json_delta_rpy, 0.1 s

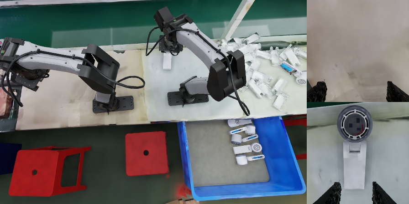R 215 -112 120, 29 -5 -96, -15 -99 1, 35. L 84 438 197, 16 28 -95, 87 -49 0, 64. Camera -247 12 859, 27 -3 -96, -10 -100 0

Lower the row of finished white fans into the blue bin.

{"right": {"position": {"x": 3.1, "y": 0.7, "z": -9.6}, "rotation": {"roll": -0.1, "pitch": 0.0, "yaw": 0.0}, "grip": 0.78}, "left": {"grip": 0.69}}
